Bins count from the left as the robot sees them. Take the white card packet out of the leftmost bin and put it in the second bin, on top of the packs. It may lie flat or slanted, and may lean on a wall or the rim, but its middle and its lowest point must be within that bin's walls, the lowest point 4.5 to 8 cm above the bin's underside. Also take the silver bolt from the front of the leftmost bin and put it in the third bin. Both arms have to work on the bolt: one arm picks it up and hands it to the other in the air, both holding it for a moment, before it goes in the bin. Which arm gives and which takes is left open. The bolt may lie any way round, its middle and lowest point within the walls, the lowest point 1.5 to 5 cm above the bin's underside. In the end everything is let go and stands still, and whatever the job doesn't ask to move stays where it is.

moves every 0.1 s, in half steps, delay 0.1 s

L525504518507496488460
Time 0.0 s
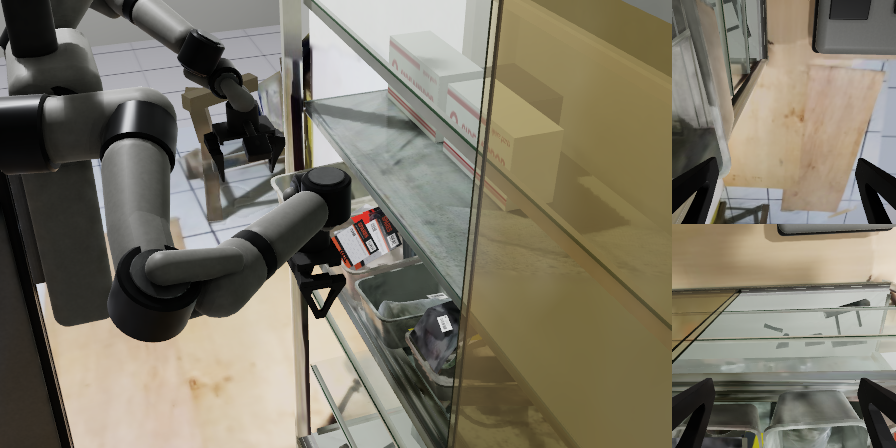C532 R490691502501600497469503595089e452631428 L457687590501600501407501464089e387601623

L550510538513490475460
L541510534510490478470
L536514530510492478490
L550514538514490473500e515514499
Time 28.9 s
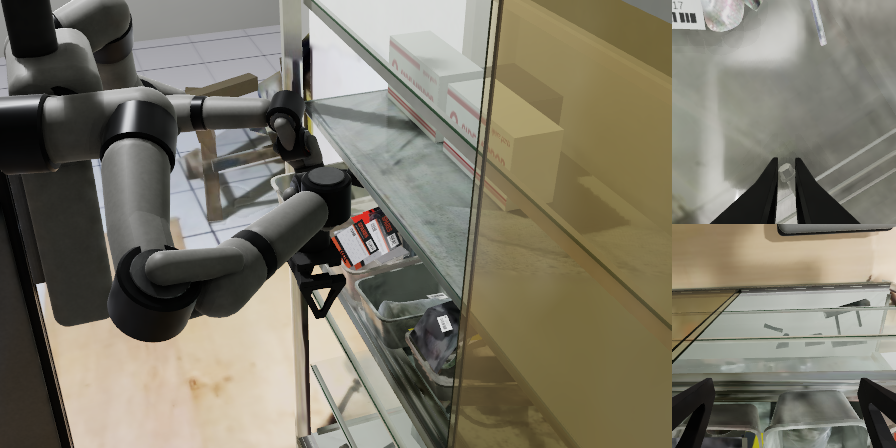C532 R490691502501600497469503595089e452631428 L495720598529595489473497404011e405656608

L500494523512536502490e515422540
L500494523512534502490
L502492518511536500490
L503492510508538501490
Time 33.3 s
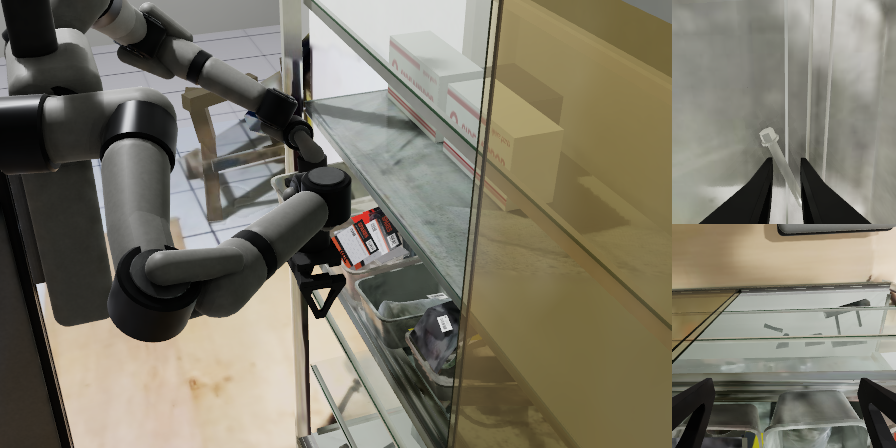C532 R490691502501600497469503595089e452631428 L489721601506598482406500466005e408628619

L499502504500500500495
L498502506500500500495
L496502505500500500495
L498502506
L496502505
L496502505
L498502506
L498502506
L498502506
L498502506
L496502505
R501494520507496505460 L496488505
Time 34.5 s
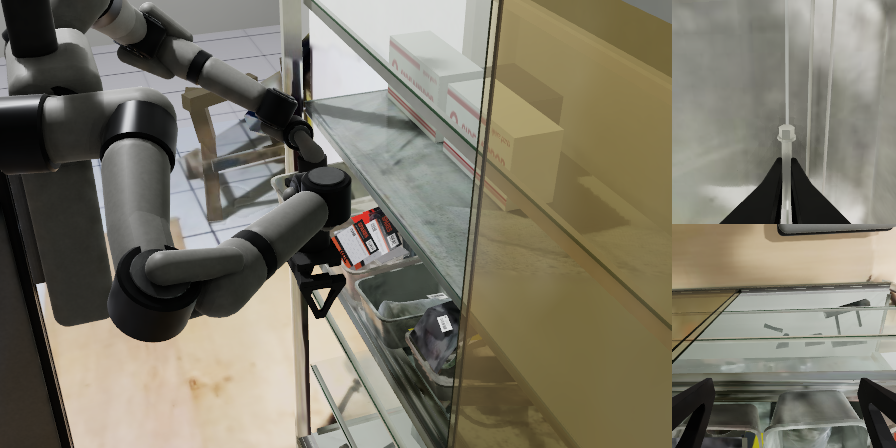C532 R490691502501600497469503595089e453632428 L489721601506598482406500466005e408628619

R501488539516494508460 L498472506
R504482546520492510460e522494517 L495454485498502489495
R503480544518492509476e524482515 L498440461495506475495
R507480533514494503493 L500448466495506475495
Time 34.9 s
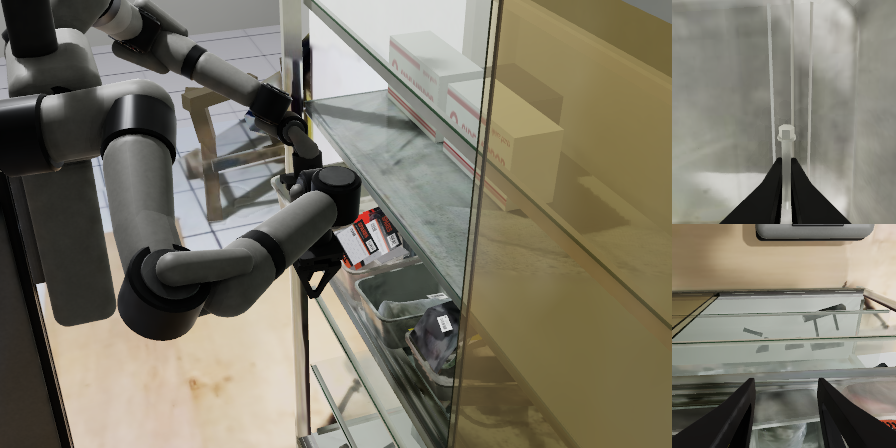C532 R489689509494600506465492593035e455633430 L487717598510598481405503468005e404626620

R509480538516494504500 L503456475493506474495
R502482546518492509500e520494520 L509454471488508468495
R502478552522492510500e524490522 L510444455483512464495
R507472550521490506500 L505448451481512465495
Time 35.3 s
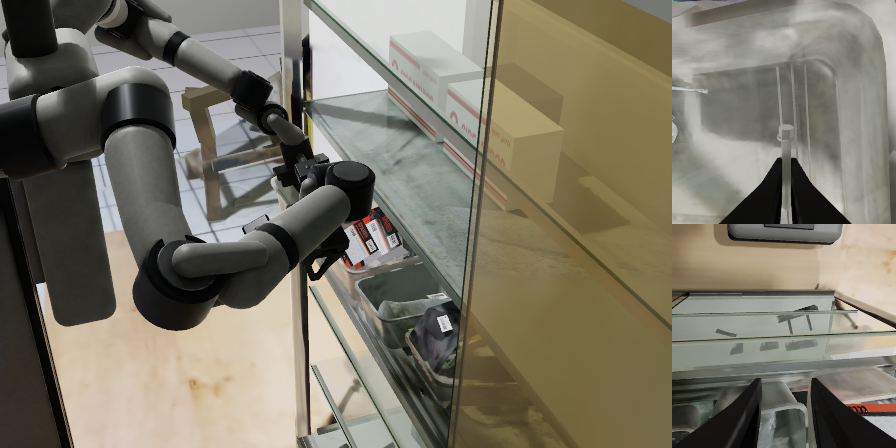C532 R489686517486597519461477589030e459632434 L488706589530591472406523474005e396620623

R507476550521492508500 L507446452480510467495
R498478552522492510500 L509444448478510468495
R496486535514494507500 L508464467486506480495
R499484532514494507500e515496518 L509470465486504480495
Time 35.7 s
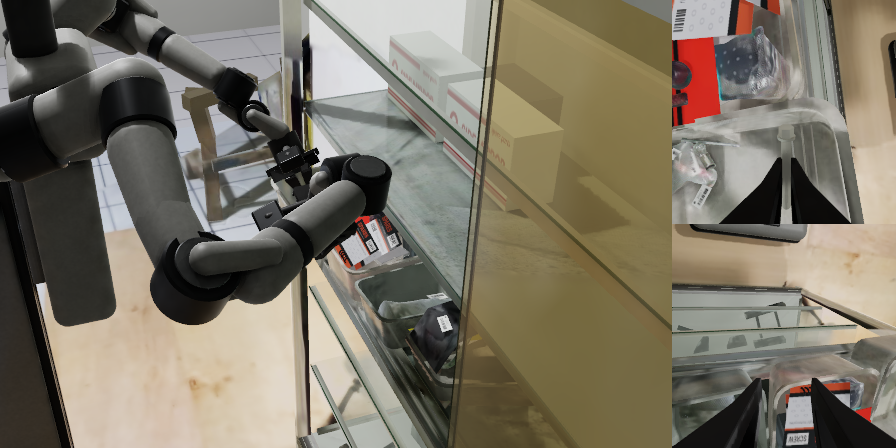C532 R491682525482594528459467585030e462634438 L488698580543581459410536478005e391618624

R498482540518492509500e517500523 L512462449480508473495
R502482530513494505500 L507470458484506479495
R501482532513494505500 L507470458484506479495
R498482540516492508500 L511464448480508473495
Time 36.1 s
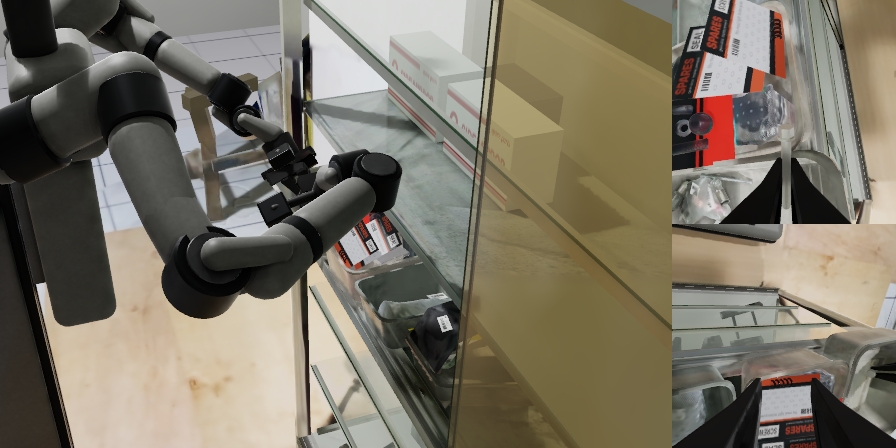C532 R491680530477590536457457580030e464635442 L489693572550570449414545477005e390620624

R496486533512494507500 L507470458486508480495
R496484533512494507500 L508474462487506482495
R497484531514494507500 L510468457485506477495
R496482533514494507500 L509468452482508479495
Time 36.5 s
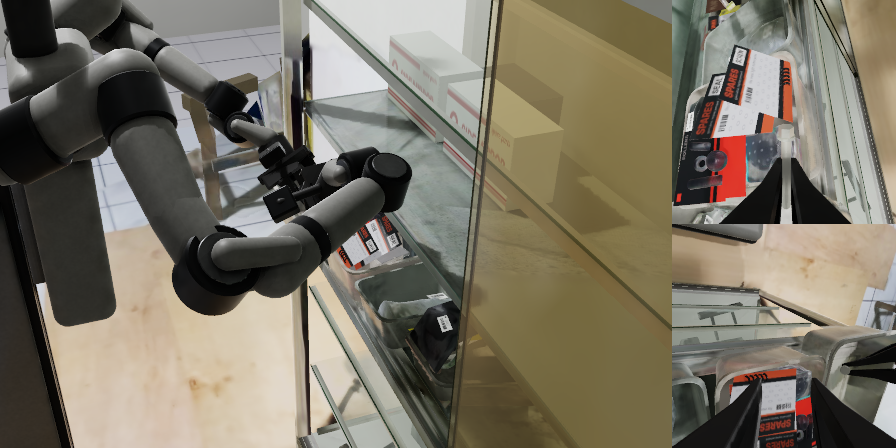C532 R491677536471586543457449574030e466637446 L489689564556557440419554476005e389622624

R496488522509496503500 L507480470490504488495
R497490518508498503500 L510478480492502486495
R498490516508496503500 L509478482492502486495
R498492516507496505500 L506480477492504488495
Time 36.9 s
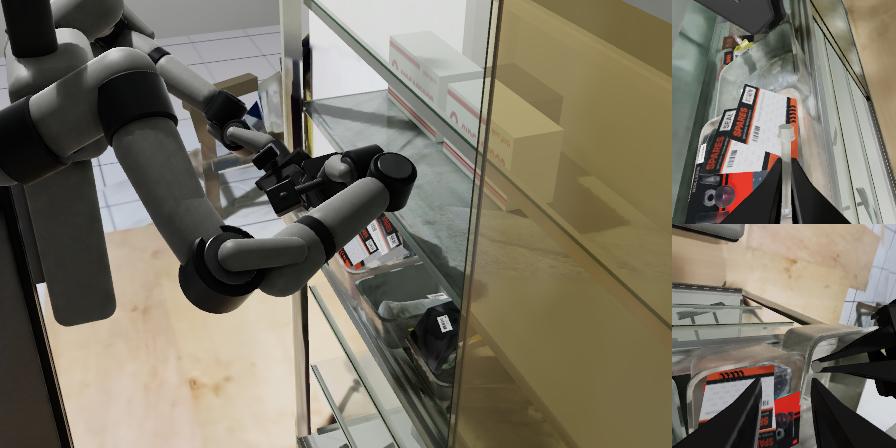C532 R490676540468582547457443570030e467639449 L489686557558547433423559475005e390626623

R499490515508498503500 L507480481493502489495
R497490514506498502500 L509482488493502489495
R497494509506498502500 L508484490495502492495
R499494508 L507486492496500492495
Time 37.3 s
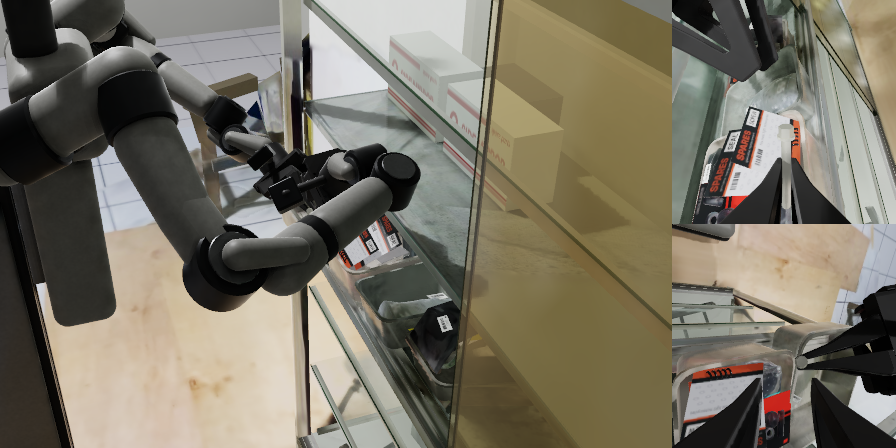C532 R490675542466580549457440567030e468639450 L489684554558542430425561475005e390628623

R498494510503498503500 L507484492496500492495
R499496508503498503500 L506484489495502492495
R499494508 L506484489495502492495
R497494508 L508488496498500493495
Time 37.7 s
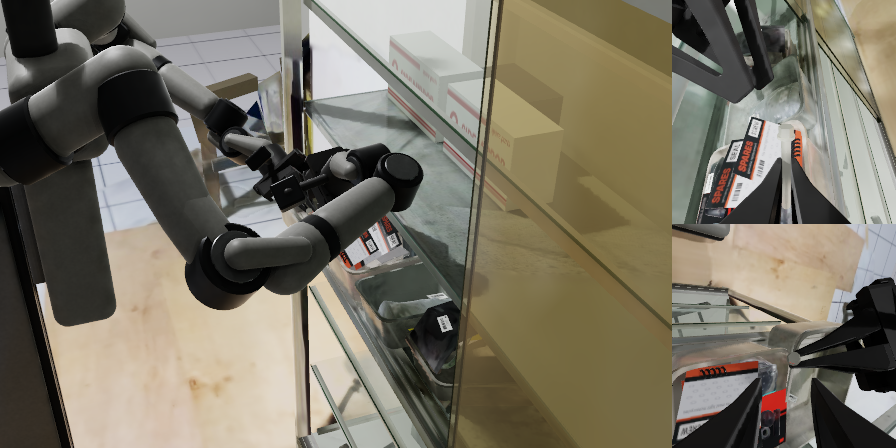C532 R490674543465579550457439566030e468640451 L489683551558538428426563474005e390629623

R496496505 L508492503
R497496503 L508490503
R497498503 L508490503
L509490503
L508490503
R497498503 L508490503
R497498501 L509490505
L508490503
L508490503
L507492505
L508492503
L507492505
L508490503
L508490503
L508490503
L508490503
L508492503
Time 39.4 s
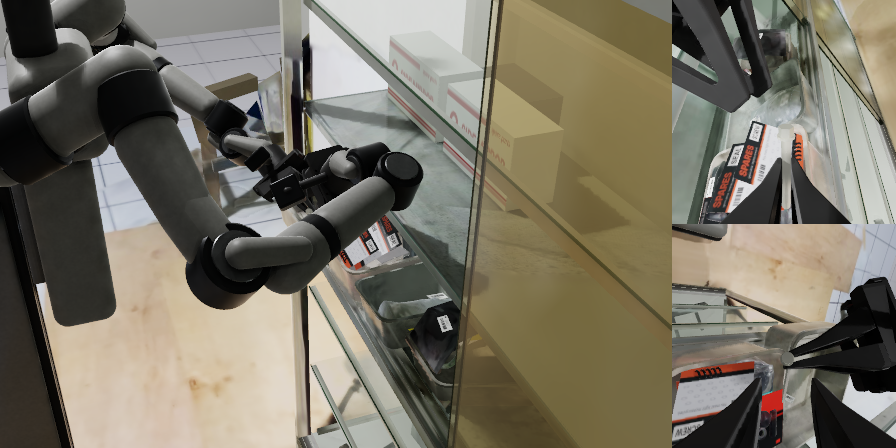C532 R490674544464578551457438566030e468640452 L490683551558538428427563474005e390630623

L506494502
L504496501
L502496501
L502496501
L502496501
L502496501
L502496501
R497510509502500501500
R492518516
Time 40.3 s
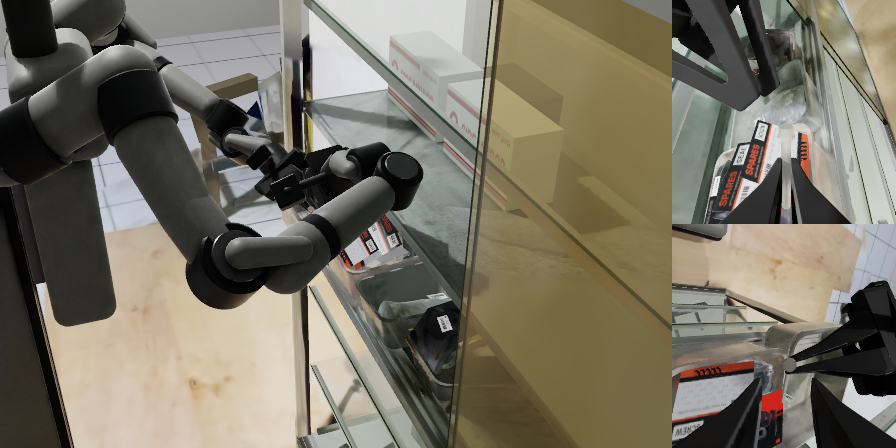C532 R490673544464578551457438565030e468640452 L490682552559537428428564474005e390630623

R492522516
R495520507
R498514506
R497514508
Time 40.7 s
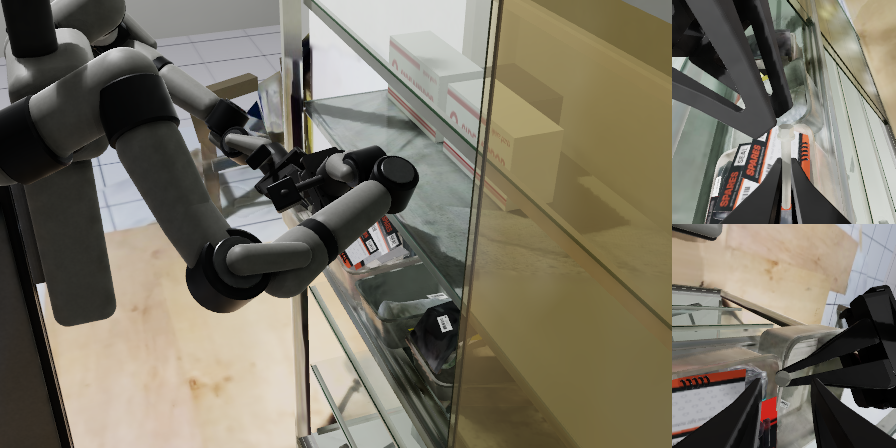C532 R488676547463578551457437564030e468643454 L490682552559537428428564474005e390630623

R497516508500500500500
R498516506
R499514504
R499516504
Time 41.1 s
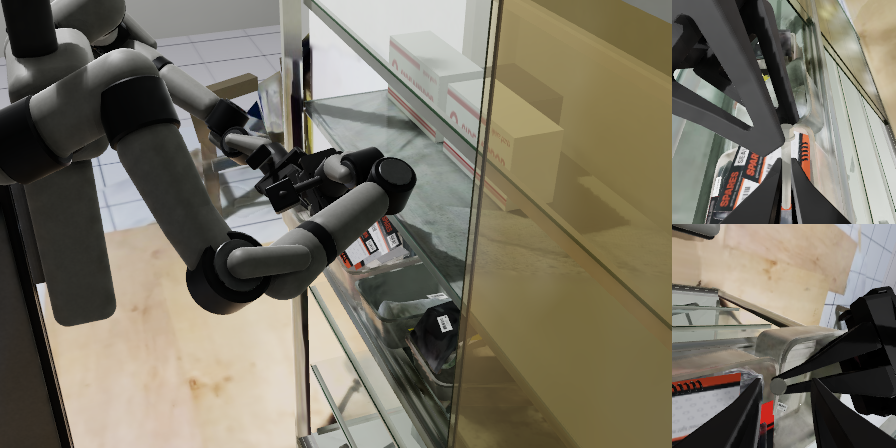C532 R487677549463577552456436564030e468645455 L490682552559537428428564474005e390630623

R499516504
R499512502
R503510499499502502470
R503508499499502502470
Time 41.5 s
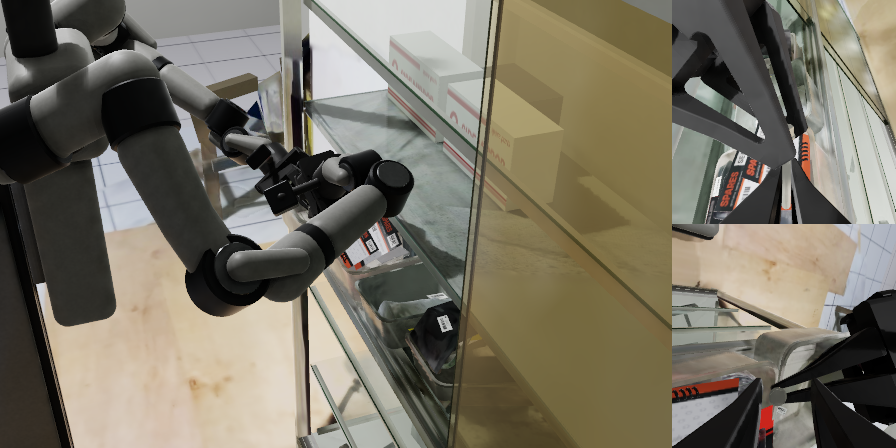C532 R487679549463577552456436564023e467646456 L490682552559537428428564474005e390630623

R503506499500502500484
R500504500500500500493
R500506500500500500493e501496498
R500504500500500500493
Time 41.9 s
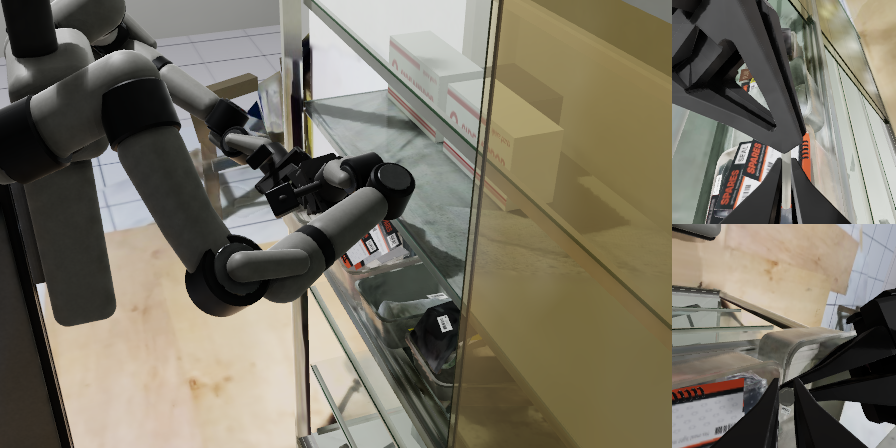C532 R487680549463577552457436564009e467646456 L490682552559537429428564474005e390630623

hold
hold
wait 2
L501500498497500501517
L501500498498500499517
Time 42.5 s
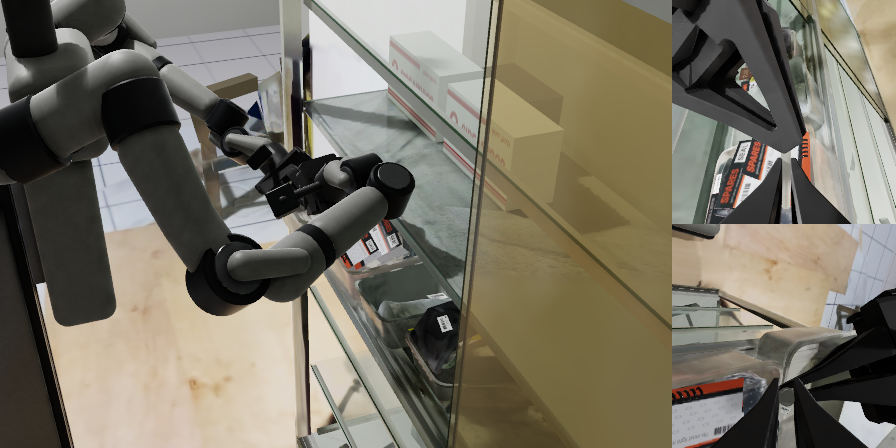C532 R487680549463577552457436564008e467646456 L490682552559537429428564474007e390630623

L499500497500500500514
L499502504
L500502504
L500504504
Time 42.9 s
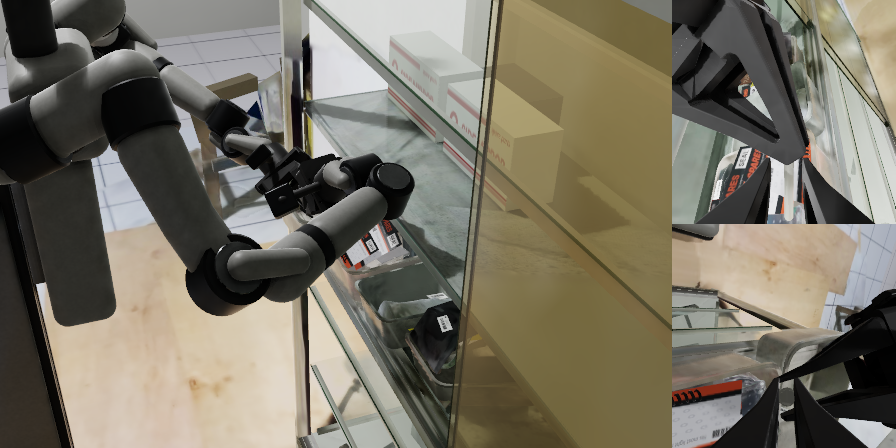C532 R487680549463577552457436564008e467646456 L490682551559536428428564474020e390630623

L500504504
L482496525
L464486544
R520502475495506490493 L459486553
R539502453493510478493 L462490550
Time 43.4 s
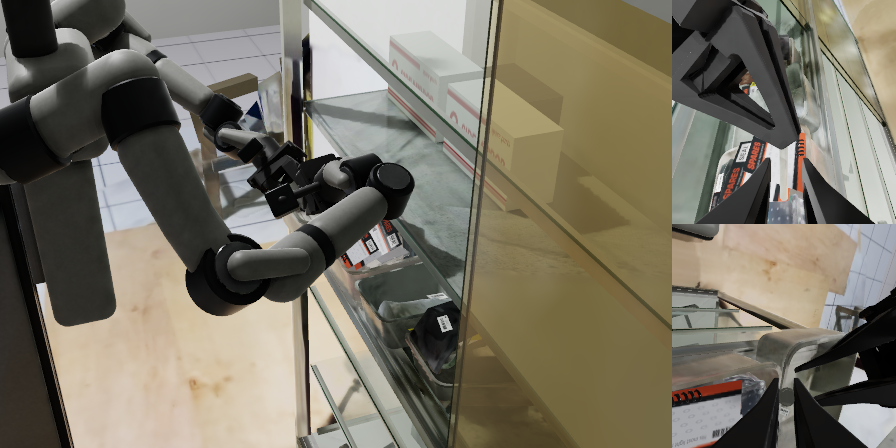C532 R487680549463577552456437564008e467646455 L486680555558536427428564474020e387626624

R546502445492510476493 L471488538
R541514443489510479493 L470486540
R541514443488510476493 L468484541
R537512447489510479493 L473486539
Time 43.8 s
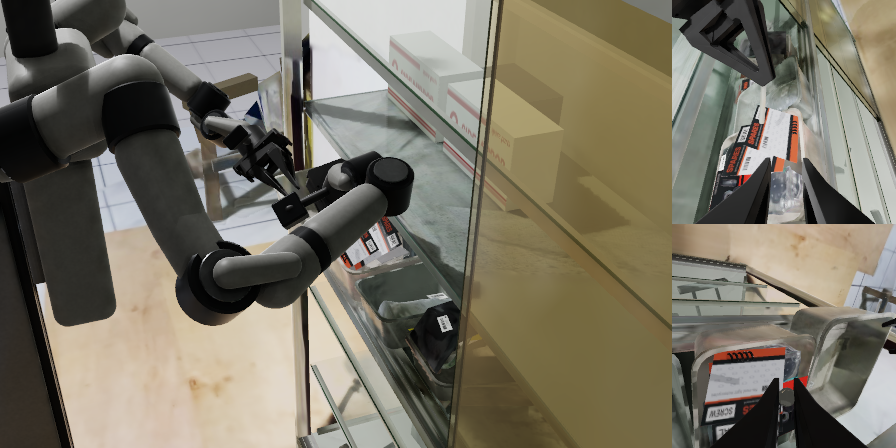C532 R497679538483586549451450571008e464645448 L478677563559536428428564474020e382617625

R535518451489510479493 L487496525
R540528449488510474493 L497500509
R533528457488508481493e482506479 L499500504
R523544466487508482493e481516489
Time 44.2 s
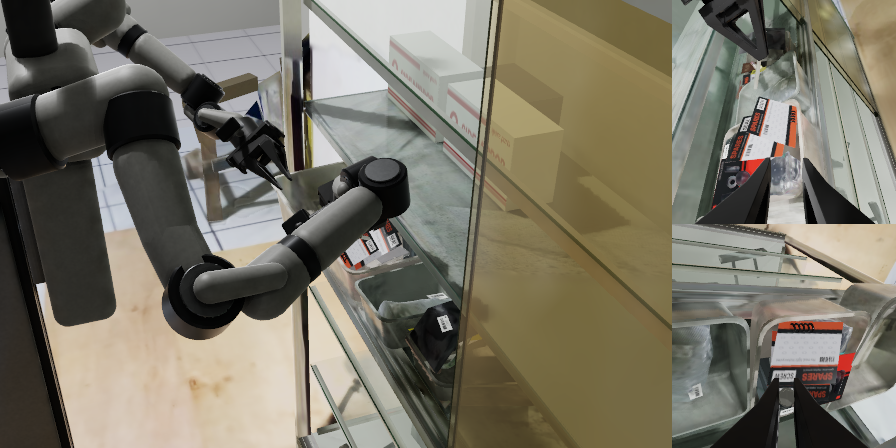C532 R505682530499590544449462577008e461647445 L477676565559537428428564474020e380614625

R528554472487508478493
R524554477492510482493
R523556489491508484493
R530558494491508479493e477546521
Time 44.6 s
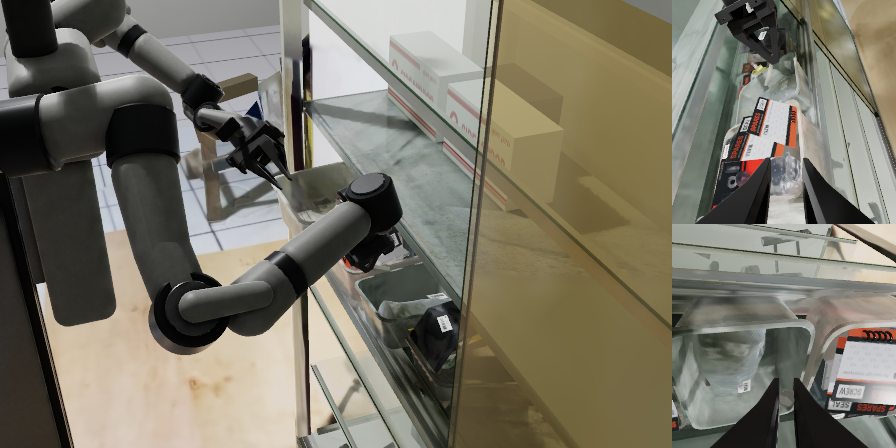C532 R512692523516593534449478583008e456652444 L477676565559537428428564474020e380614625

R529554496491508479493e478538520
R528542500493506485493
R528530506494504487493
R525524507495504490493
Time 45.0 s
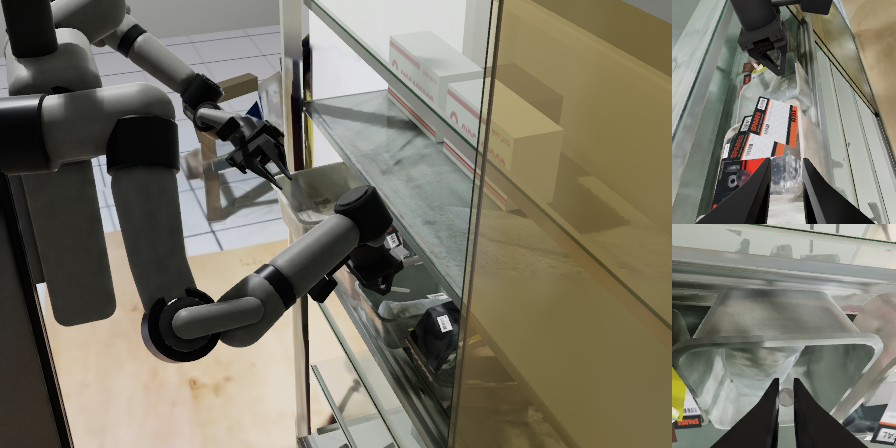C532 R520700522531591526451492587008e453659448 L477676565559537428428564474020e380613625

R516526504496504494493e504494500
R509524503497502497493e507486492
R514514497496502494493
R524504492496504492493
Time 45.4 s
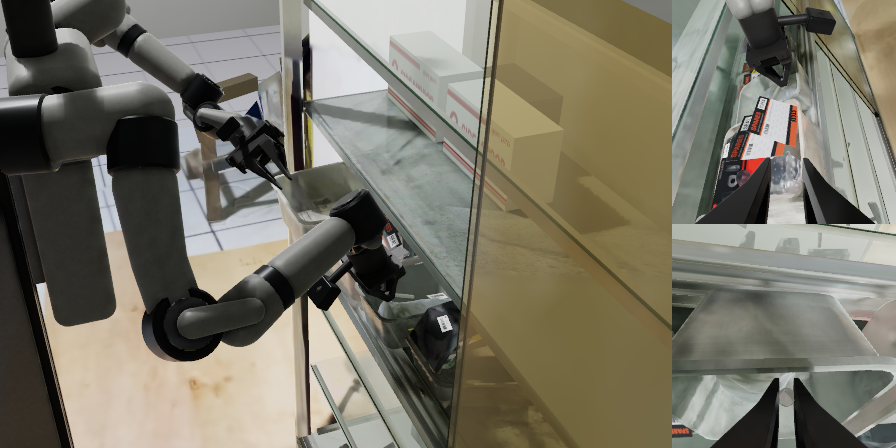C532 R522706523536591522452498588008e453660450 L477676566559537428428564474020e380613625

R511504500
R506506500e508488495
R505506504e508488495
R506508500
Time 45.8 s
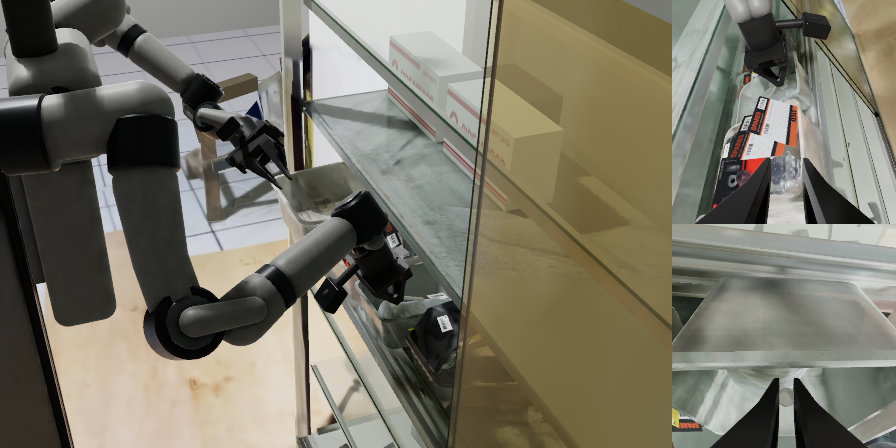C532 R524706523538590522453498588008e454660450 L477676566559537428428564474020e380613625

R508510495
R506508502
R501506503
hold
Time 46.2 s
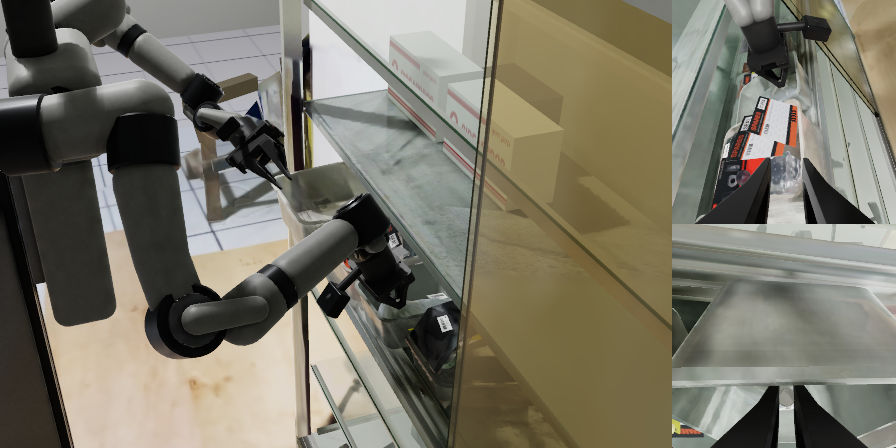C532 R525708522538590521453499588008e454659450 L477676566559537428428564474020e380613625

hold
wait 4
R499500502498500499514
R499500502498500499513
R501500503500500500511
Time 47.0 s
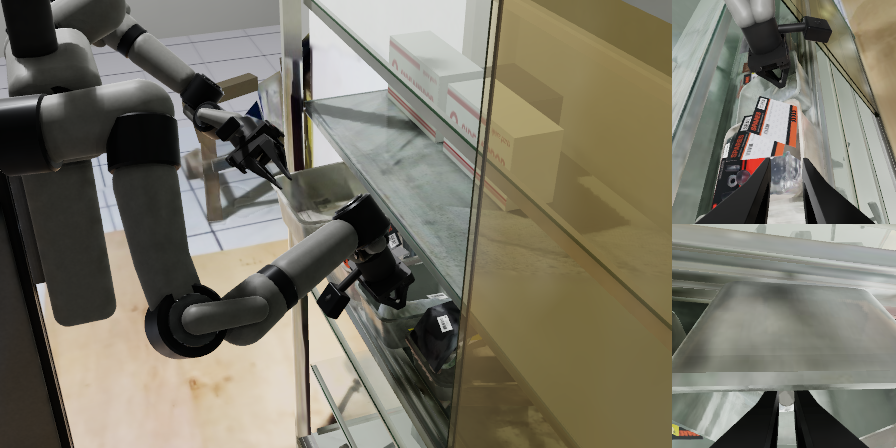C532 R525708523538590521453499588018e454659450 L477676566559537428428564474020e380613625

hold
hold
hold
R494480493
R486462491
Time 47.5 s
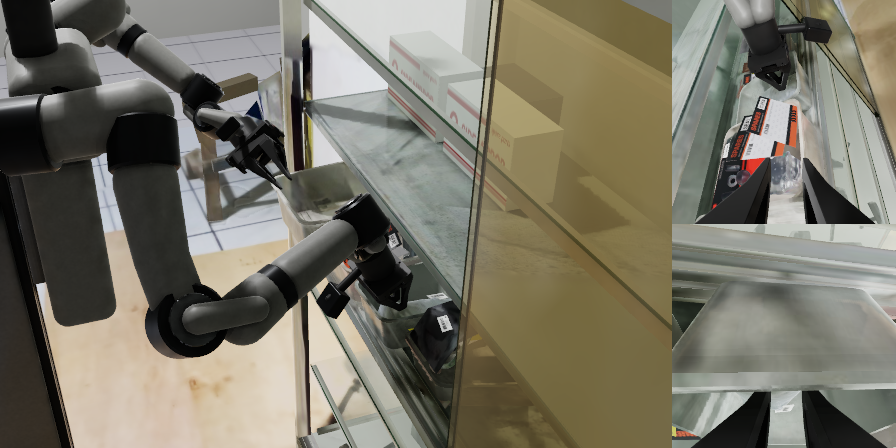C532 R525708523537590521453498588019e454659450 L477676566559537428428564474020e380613625

R470448484
R463446473
R445444471
R436446466
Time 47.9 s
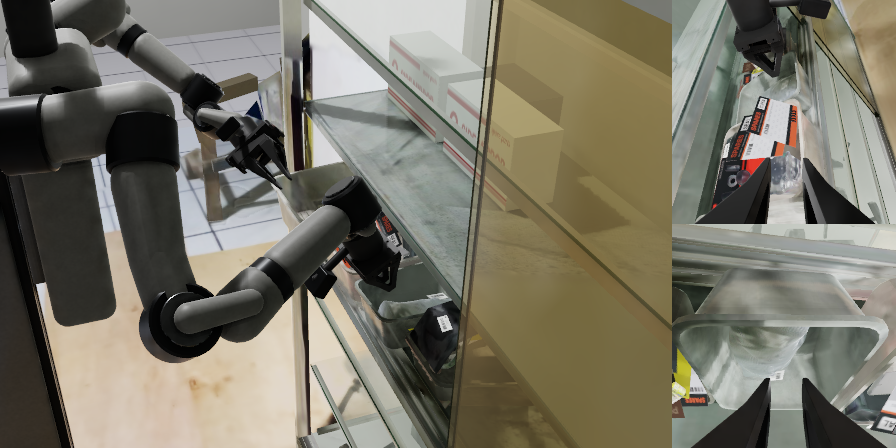C532 R517695521538590523453497588019e453653442 L477676566559537428428564474020e380613625

R432444464
R432446466
R455474477
R481502487
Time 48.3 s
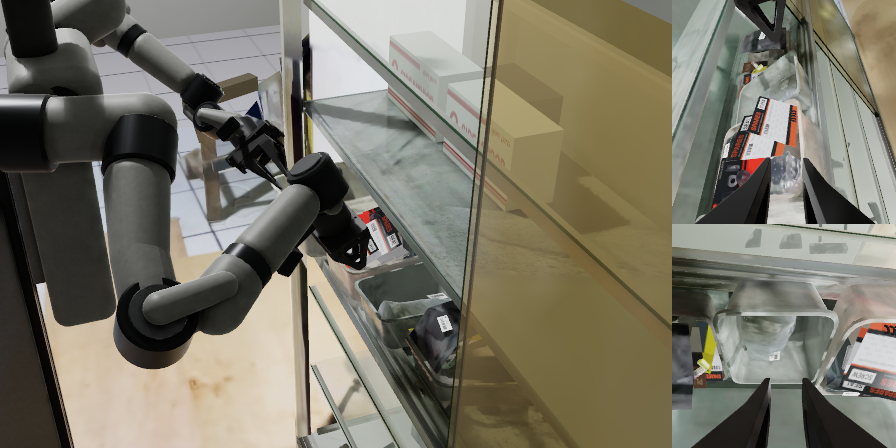C532 R506682517539589523452498588019e450645432 L477676566559537428428564474020e380613625

R495512492
R498508495
R498506495
R498506495
R497506497
R497504497
R500504496
R499504497
R499504497
R500504496
R500504496
R500504496
R500504496
R500504496
R500504496
R500504496
R499502497
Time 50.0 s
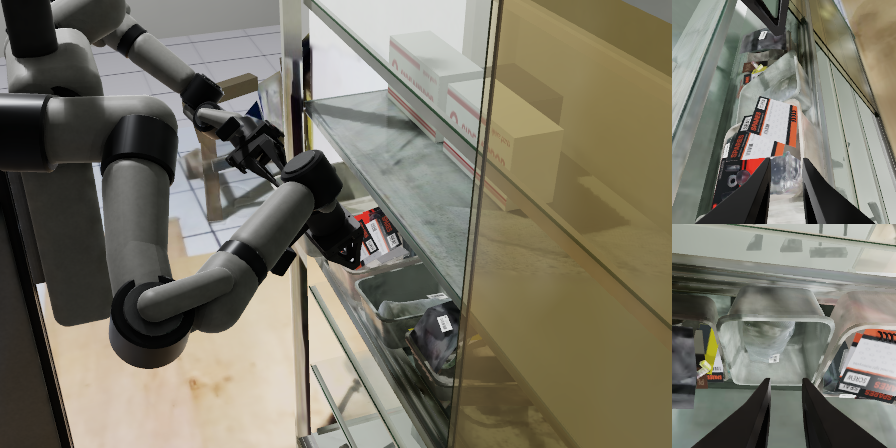C532 R505683516538590522453498588019e449644431 L477676566559537428428564474020e380613625

hold
hold
hold
hold
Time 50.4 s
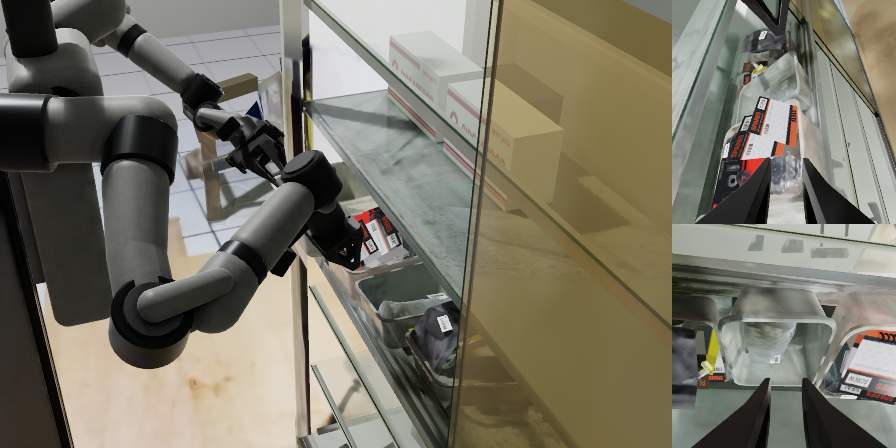C532 R506684516538590522453498588019e449644431 L477676566559537428428564474020e380613625

hold
hold
hold
hold
